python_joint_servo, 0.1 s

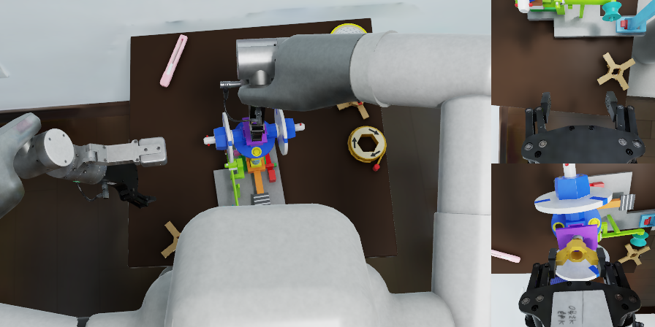R joints 101 6 -128 -81 -110 -47 -33, 406 -6 229, 0 2 -100, -100 -3 0, 47. L joints -56 73 89 -111 -29 21 -41, 308 201 193, 7 -49 -87, -99 -13 -1, 67. Camera 10 23 1291, 28 -1 -96, -3 -100 0
right.servo_j([1.771, 0.100, -2.242, -1.413, -1.923, -0.826, -0.581])
right.gripper.move(0.047)
left.servo_j([-0.969, 1.280, 1.545, -1.930, -0.500, 0.373, -0.724])
left.gripper.move(0.067)

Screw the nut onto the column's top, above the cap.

right.servo_j([1.746, 0.109, -2.226, -1.410, -1.955, -0.836, -0.585])
right.gripper.move(0.034)
left.gripper.move(0.068)
